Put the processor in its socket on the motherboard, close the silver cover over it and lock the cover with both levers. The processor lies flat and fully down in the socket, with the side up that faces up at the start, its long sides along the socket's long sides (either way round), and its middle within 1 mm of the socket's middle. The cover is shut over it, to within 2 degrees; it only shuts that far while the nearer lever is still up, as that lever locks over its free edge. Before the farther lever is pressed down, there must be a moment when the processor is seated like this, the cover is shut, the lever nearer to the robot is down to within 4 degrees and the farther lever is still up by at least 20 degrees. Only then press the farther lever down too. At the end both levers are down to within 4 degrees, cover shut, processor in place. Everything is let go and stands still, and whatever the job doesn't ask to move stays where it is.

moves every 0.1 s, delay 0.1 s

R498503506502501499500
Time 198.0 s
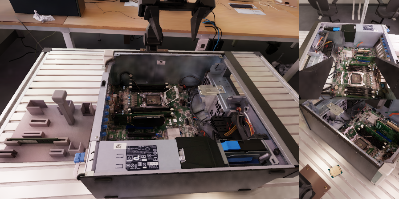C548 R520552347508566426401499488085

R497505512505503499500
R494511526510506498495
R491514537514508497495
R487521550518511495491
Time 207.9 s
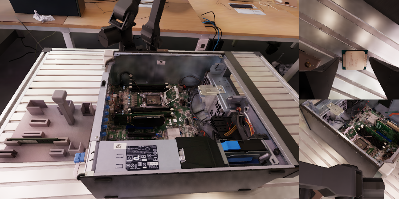C548 R483624402505600491417499445063

hold
R500500501500500500495
R499500500500500500495
R500500500500500500495
R500500500500500500490
R500500501500500500490
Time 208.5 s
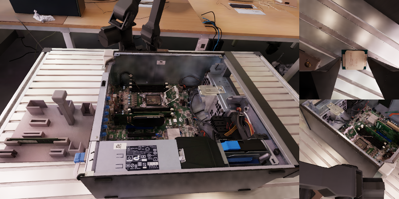C548 R483624402505600492416500445052

R500500500500500500490
R500500500500500500490
R500500500500500500495
R500500500500500500490
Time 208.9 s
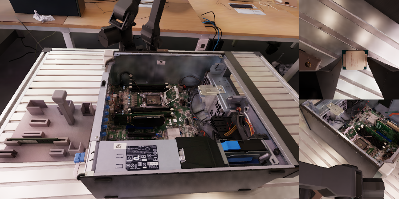C548 R483624402505600492416500445049

R500500500500500500495
R500500500500500500495
R500497500500500500495
R500495500500500500505
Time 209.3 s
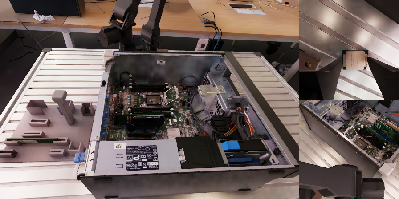C548 R483623402505600492416500445049

R500484500
R500475500
R499476499
R500483499
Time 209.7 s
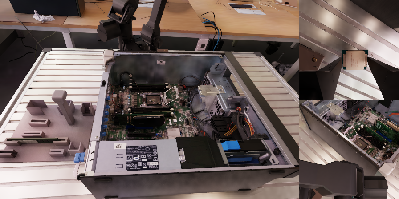C548 R483616403505600492416500445049

R500491499
R500497500
hold
hold
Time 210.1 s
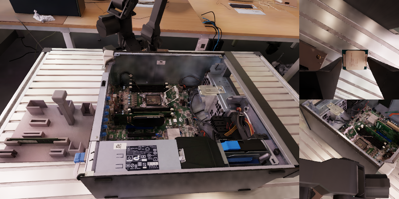C548 R482614402505600492416500445049

R500492500
R500486500
R499470499498500502500
R500459500497500502500
R500447498495502504500
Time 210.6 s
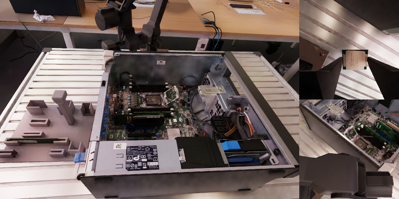C548 R482603402503599489416497445049

R502444497494503505500
R504444493490507508500
R506448489488510509500
R511458480488512508500
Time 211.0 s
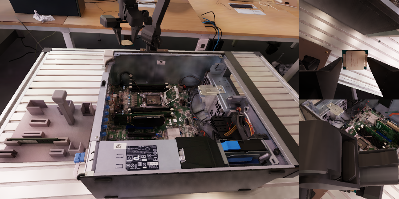C548 R483582399492597478413482453049

R516466473490513505500
R523479462494512498500
R527486455498511493500
R531497451502510489500
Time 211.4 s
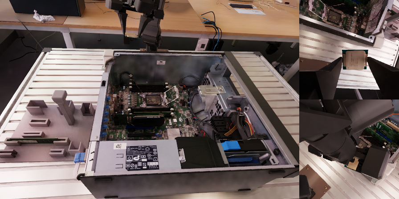C548 R493572381488595472406480472049

R533502450503511488500
R531516454508511490500
R530524458511511491500
R525536466512511493500
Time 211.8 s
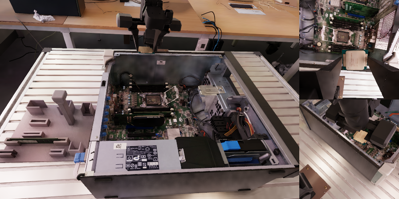C548 R504578365496598483402493483049

R521542471511510495500
R514547479509506497500
R508548485506503499500
R504546490503501500500
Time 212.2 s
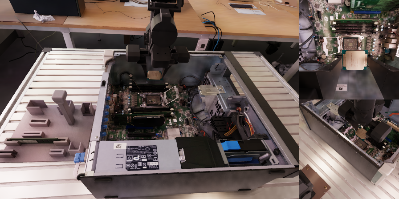C548 R510598356499600496400499492049

R502543493
R501535495
R501527495
R500517497
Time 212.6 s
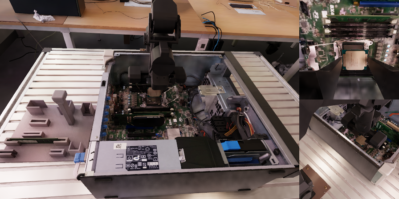C548 R511610354499600496400499493049

R500512498
R500505499
hold
hold
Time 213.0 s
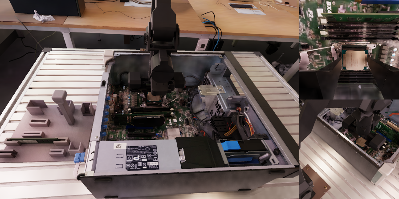C548 R511613354499600496400499493049

hold
R500502501
R500505502501501500500
R500508502
R501510502
R501508501
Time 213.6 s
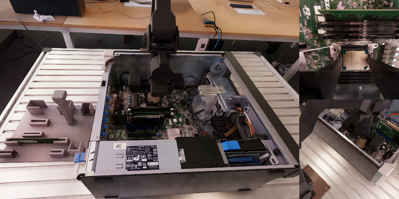C548 R511616355499600497400499493049

R500505501
R500503500
R500503500
R500502499
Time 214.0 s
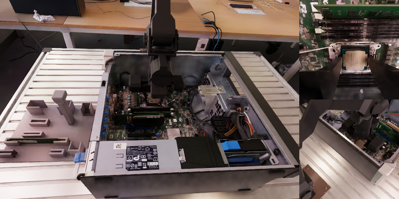C548 R511617355499600497400499493049

R500501499
hold
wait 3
R500500499500501500514
R500500500500501500508
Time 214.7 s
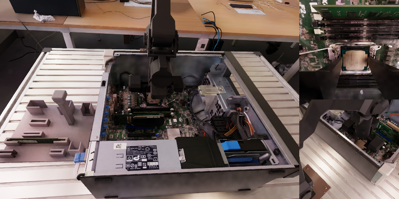C548 R511618355499600497400499494052

hold
R501500500500499500495
hold
hold
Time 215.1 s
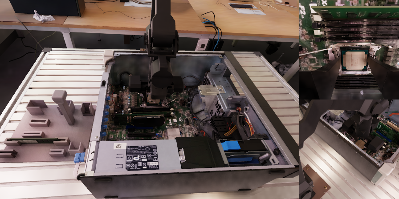C548 R511618354499600497400499494055

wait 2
R500497501
R500493501
R505481502499500500495
R510471503497500499495
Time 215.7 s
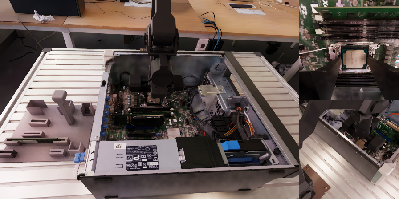C548 R511614354499600496400499493054

R520467504498500499490
R528468504499500499490
R536478504502500500490
R539488504505500500494
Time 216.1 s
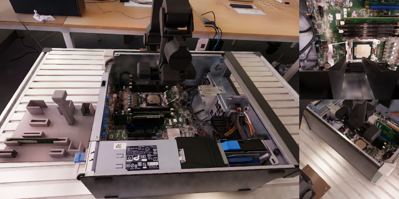C548 R522602356499600495400499493036

R531504503505500500490
R519514501503500500493
R508516500
R503512500
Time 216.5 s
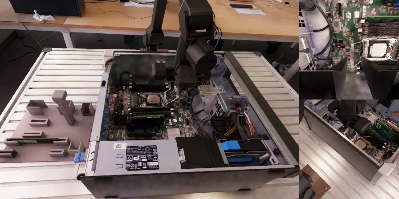C548 R531606356499600500400499493022

R501506500
hold
hold
hold
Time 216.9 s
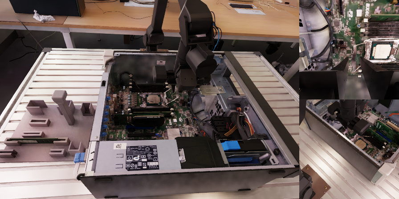C548 R531607356499600500400499493022

hold
R496498500
R493496500
R486493499
R482492498500500499500
R476493498
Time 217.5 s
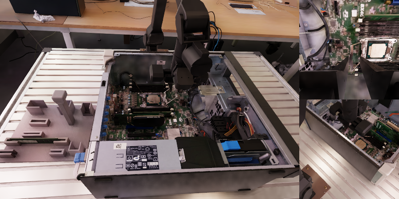C548 R526605356499600501400499494022

R474495498
R473499498
R474504498
R477510499
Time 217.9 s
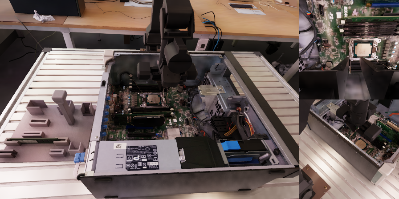C548 R516604355501600501400501494022

R480513499
R483514499
R485515499
R488515499
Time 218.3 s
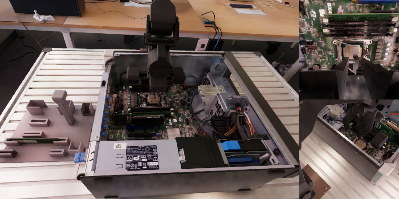C548 R508611355501600501400501494022

R490515500
R492512499
R492509499499500501500
R494505500499500502500
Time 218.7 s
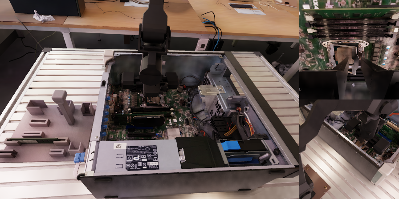C548 R505615355501600501400501494022

R495503500500500503500
R497500500
hold
hold
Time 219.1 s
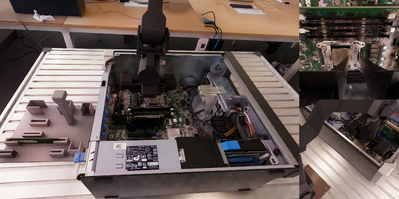C548 R503615355498600500400498494022

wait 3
R500497501500500502507
R500493501500500504507
R498487502499500507520
R495484503499500509516
